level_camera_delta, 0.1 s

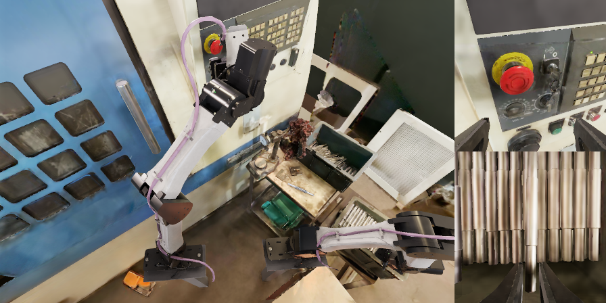R 607 1002 166, 29 91 30, 72 0 -69, 12. L -7 358 532, -25 17 95, 97 0 25, 66. Camera 1046, -2 83 56, 100 3 0

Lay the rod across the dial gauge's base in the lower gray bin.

R501503503500499499518 L500500500500500500501
